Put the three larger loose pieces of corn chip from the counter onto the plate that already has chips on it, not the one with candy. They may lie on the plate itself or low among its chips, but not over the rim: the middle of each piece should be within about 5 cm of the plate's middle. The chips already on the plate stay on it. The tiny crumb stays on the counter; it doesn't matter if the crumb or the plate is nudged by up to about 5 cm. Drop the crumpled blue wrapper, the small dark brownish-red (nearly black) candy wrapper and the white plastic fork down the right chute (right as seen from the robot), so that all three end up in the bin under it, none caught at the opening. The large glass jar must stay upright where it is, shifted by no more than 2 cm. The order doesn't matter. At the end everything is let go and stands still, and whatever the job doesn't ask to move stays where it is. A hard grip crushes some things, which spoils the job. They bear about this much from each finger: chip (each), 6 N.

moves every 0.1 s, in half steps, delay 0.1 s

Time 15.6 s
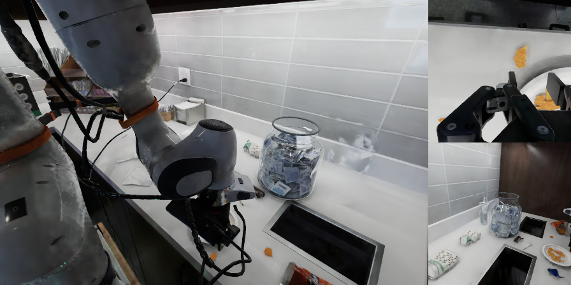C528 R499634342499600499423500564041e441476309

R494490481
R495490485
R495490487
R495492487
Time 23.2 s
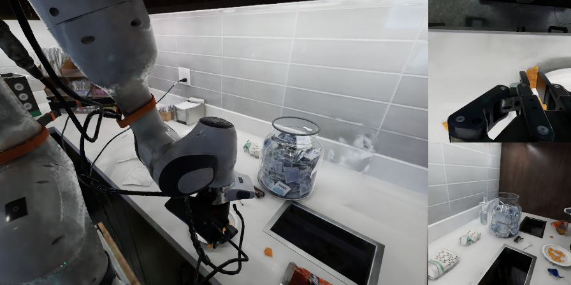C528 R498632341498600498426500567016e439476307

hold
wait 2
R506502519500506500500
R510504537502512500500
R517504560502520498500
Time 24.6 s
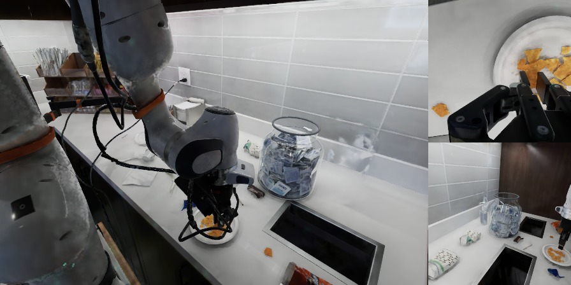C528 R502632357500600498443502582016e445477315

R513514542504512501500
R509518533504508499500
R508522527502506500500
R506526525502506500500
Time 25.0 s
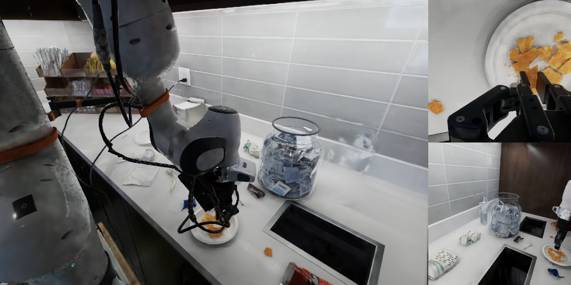C528 R503633361500600499446501584016e447478318

R506528525
R507528523
R507524521
R506522519
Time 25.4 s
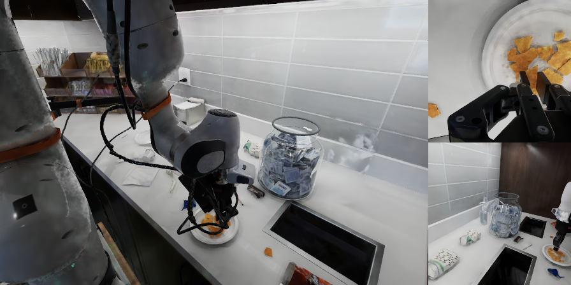C528 R503635362500600499447501585016e449478320

R506516519504504501510
R504512520504504499510
R504510520504502499507
R506508517
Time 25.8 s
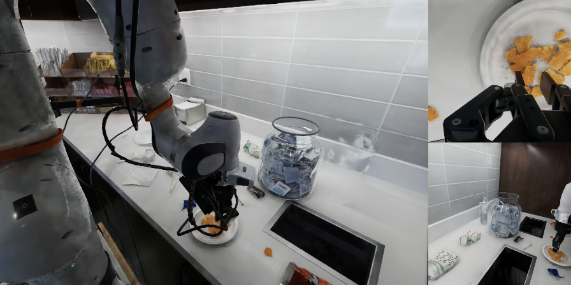C528 R504637362500600499448501586027e451479321

R506508517
R505508513
R504506507
R503504503
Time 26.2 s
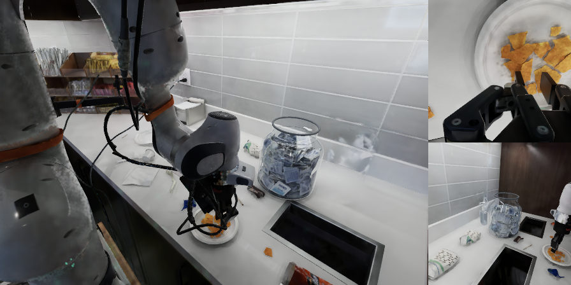C528 R504637364501600500449500586027e451479323

R504502499
R503500497
R503498495
R501498496
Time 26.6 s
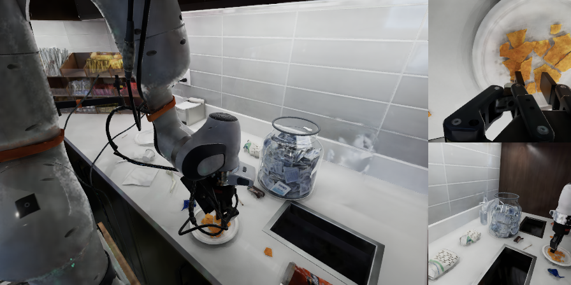C528 R504638364500600500449500586027e452480324

hold
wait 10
R491480506
R484462512
R463462527500502500500
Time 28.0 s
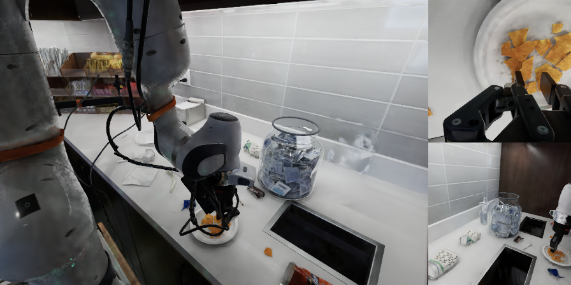C528 R505637365501600501448500585027e452480323

R441468538498504502500
R423476548497506503540
R415484552497506503540
R417488551497508503540
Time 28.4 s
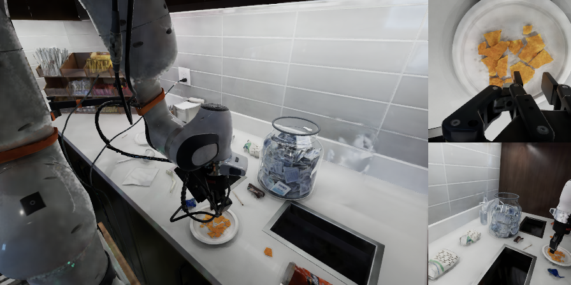C528 R498633371501600502448499586034e447478321

R423490548497508503532
R443492531495508503523
R449494528495506503514
R456494522495506503505
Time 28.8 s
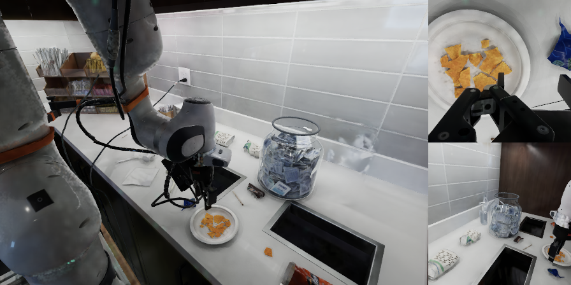C528 R488632379501600502450499586068e444478321

R458494524496506501500
R462494523496506501500
R466494520496506501500
R471494517496506501500
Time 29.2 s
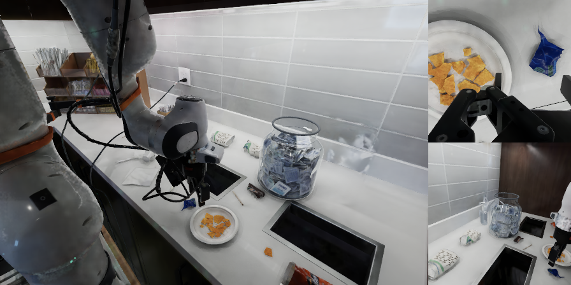C528 R483632383501600502450499587071e442478322

R476494513496506501500
R478494513494506501500
R478494513494504501500
R478494513495504503500
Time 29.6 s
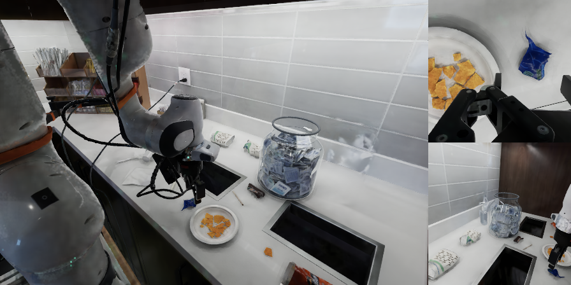C528 R480632385501600502452499587071e442478322

R482494510494504501500
R487494507496504501500
R491496504496504501500
R493496504496504501500
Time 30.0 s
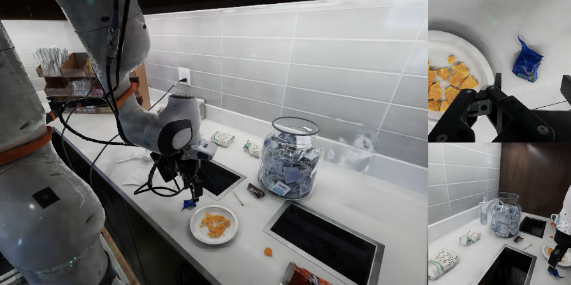C528 R478631386501600502452499588071e441478322

R494496501494504501500
R494496501494504501500
R496496501
hold
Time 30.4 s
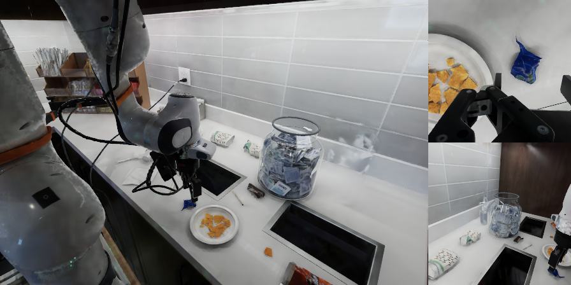C528 R477631386500600501453499588071e441478322

hold
R503500497
R503500497
R503502497
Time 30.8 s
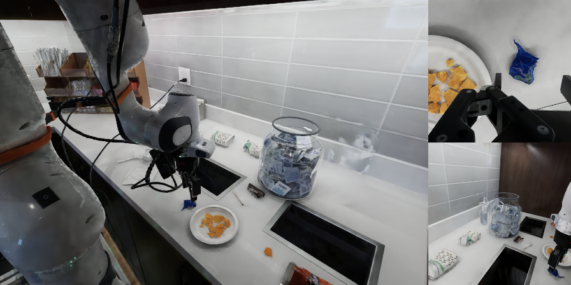C528 R477631387500600500453500588071e441478322

R504502499
hold
hold
hold
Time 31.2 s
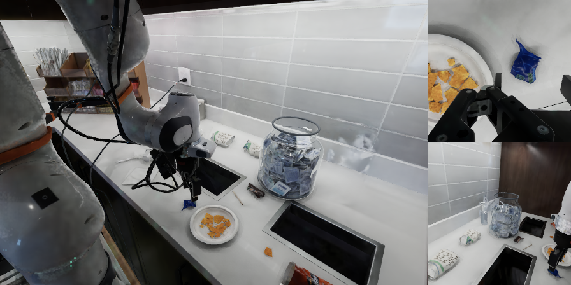C528 R478631386501600499453501588071e441478322

hold
R505520503502508502479
R507538505502516502479
R507552505502516500483
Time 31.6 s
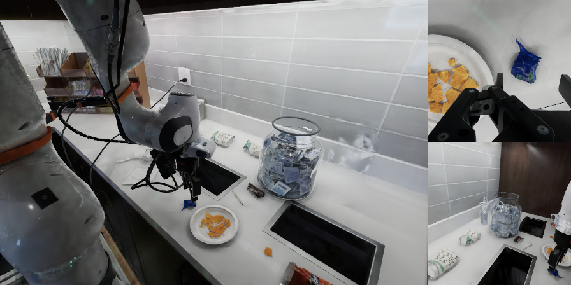C528 R478631386500600499455501589062e441478323

R506560507502510500493
R504556509
R504548509
R506536509
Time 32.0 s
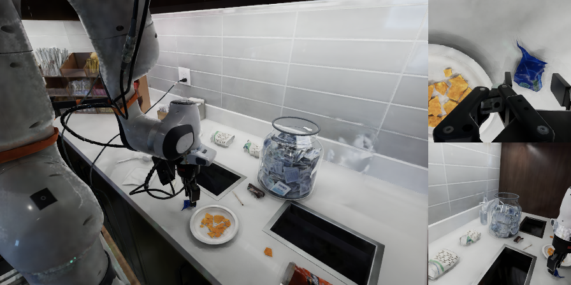C528 R478637386500600499459501591050e445479328

R508526506
R507520503
R506516501
R506514501504502499495
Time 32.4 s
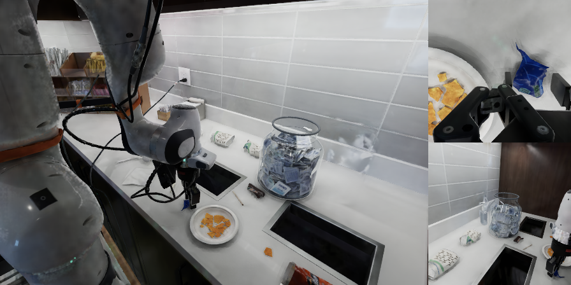C528 R477640386500600498459501591050e448481331

R506512501504502499495
R506510501
R507508503
R505508503
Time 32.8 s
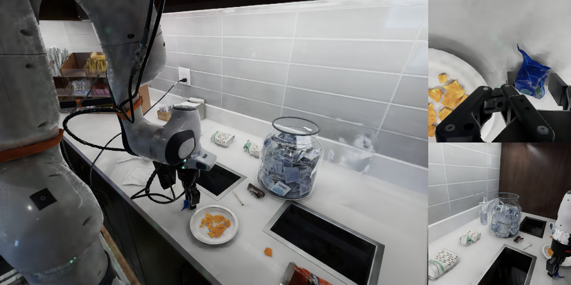C528 R478641386500600498460501591045e448481331

R504508501
R500508500
R498504498
hold
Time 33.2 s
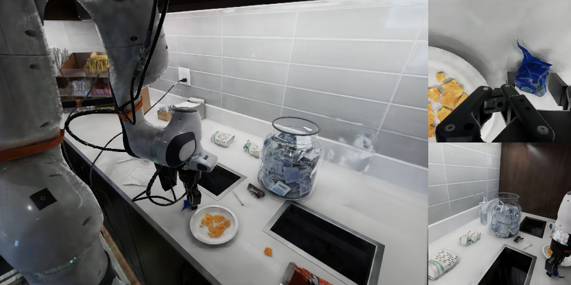C528 R479642386500600500460500592045e449481332

R496502499
R496502499500498500486
R496502499500498500486
R495502497500498500490
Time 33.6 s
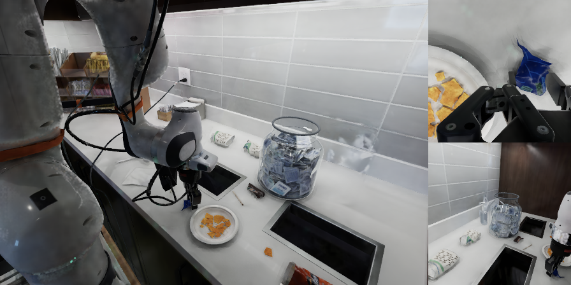C528 R479641386500600500461500592038e449481332

R493498495
R493498495
R493498495
R493498495
R493498495
R493498495
R493498495
R493490495
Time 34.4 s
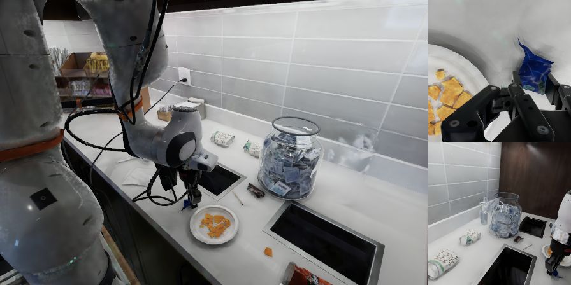C528 R479641386501600500460500592032e449481332

R495482495
R499466496
R503450497
R510438498
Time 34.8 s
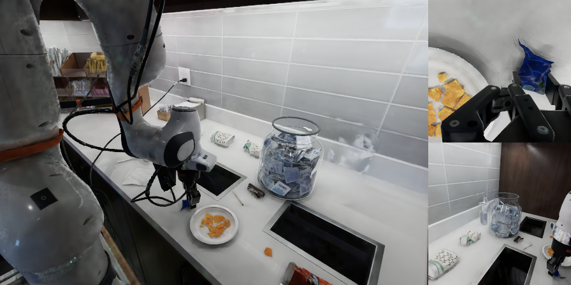C528 R478640386500600500459500591032e448481330

R516432497
R514444497
R509460496
R505476495
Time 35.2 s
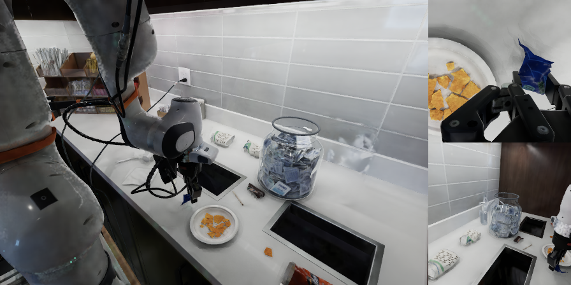C528 R479634386501600501459500591032e444478325

R505484495
R505488497
R506488499
R506490501
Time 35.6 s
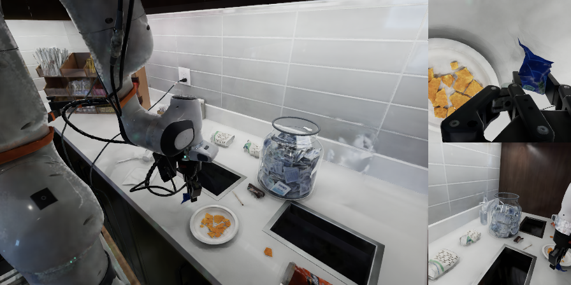C528 R479632385500600500459500591032e442478323

R505494503
R503498503
hold
R501502504
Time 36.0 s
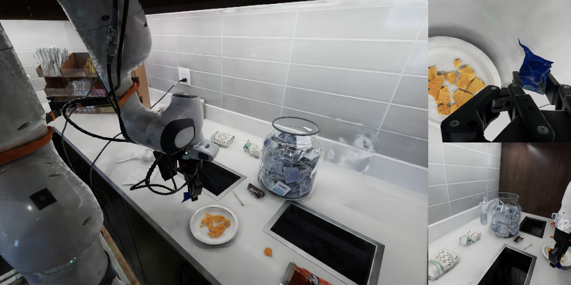C528 R480631385501600500460500592032e441477322

R501502504
R501502504
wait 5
R521504495500498500500
R545504490500496500500
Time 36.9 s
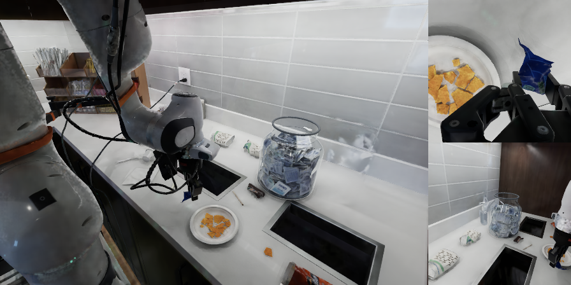C528 R480631385501600500460500591032e441478322

R570504482500492500500
R587504478498490500500
R595506477498488500500
R597506476498486500500
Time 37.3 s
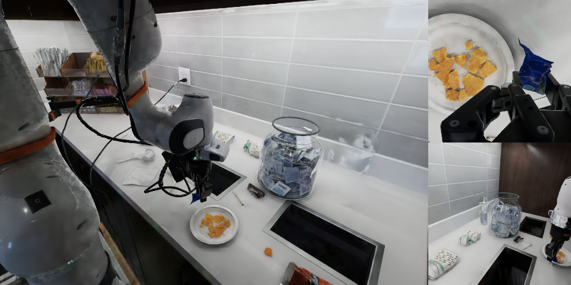C528 R489631383500600501457500590032e444478323

R597506476498486500500
R597506476498486500500
R597506476500486500500
R598506478500486498500
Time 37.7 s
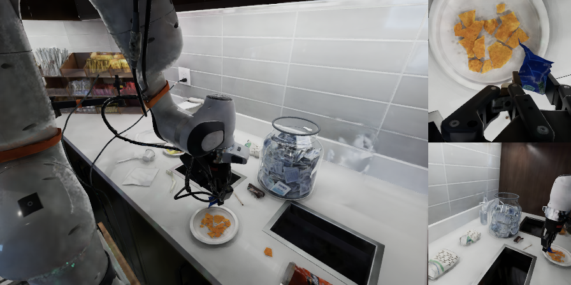C528 R503631379500600500451500587032e450479324

R598508478500486500500
R596508479498486500500
R598508478498486500500
R598508478498486500500
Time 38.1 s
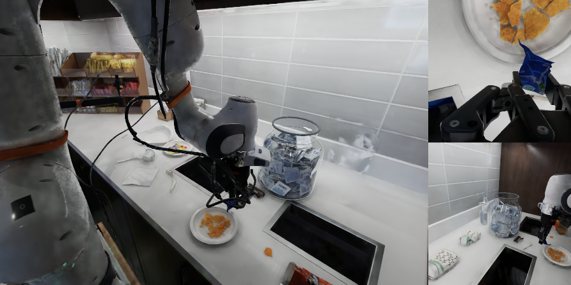C528 R517631376500600501446500584032e455481326

R598508478498488500500
R598508478500488500500
R598508480500488500500
R600506478500486500500
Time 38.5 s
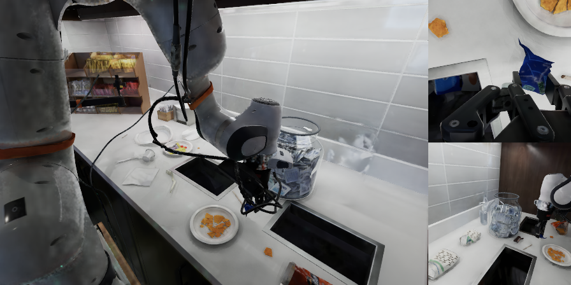C528 R531631372500600500441499580032e462484327

R600508478498486498500
R601508477498486498500
R600512478498488498500
R598516478498488500500
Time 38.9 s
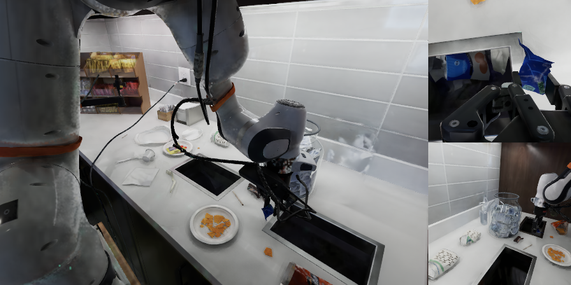C528 R545632369500600501435500576032e469487329

R574514483498490500500
R567516487500492500500
R559516489500492498500
R555514490500492498500
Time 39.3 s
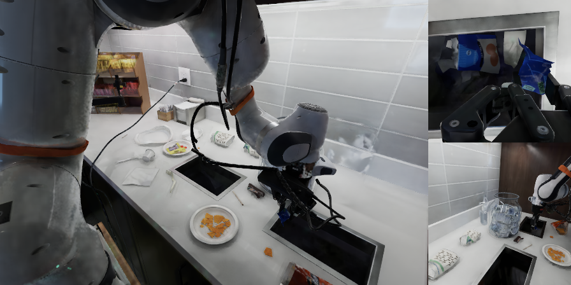C528 R556633366500600500432499573032e475491330

R547512490498494498500
R541510491498494500500
R535508492
R533508493
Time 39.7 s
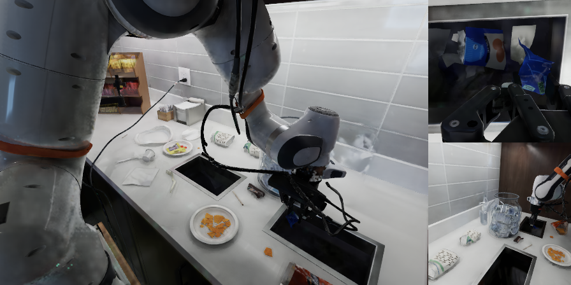C528 R561635365499600500430499571032e479494330

R529506493
R527506492500496498500
R527506492
R523506493
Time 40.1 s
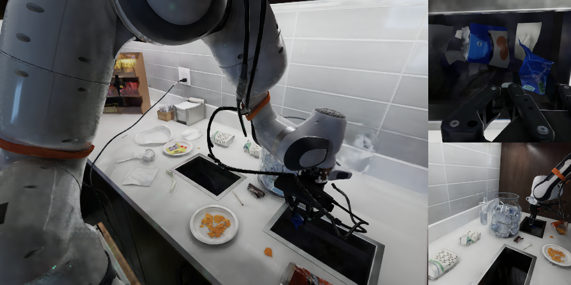C528 R565636364499600500429499570032e481495330

R517504494500498498538
R511502495500498498538
R510502498500498498535
R508500498500498498526
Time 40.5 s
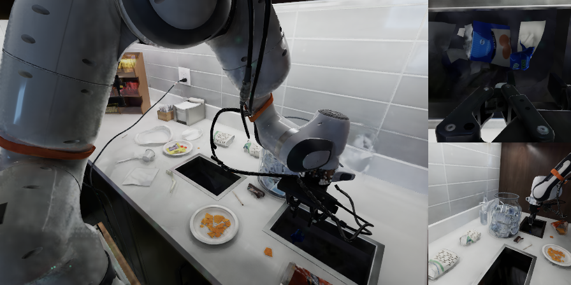C528 R567636364500600500428499570049e482496331

R507500496500500498517
R505500497500500500508
R505500497
R503500497
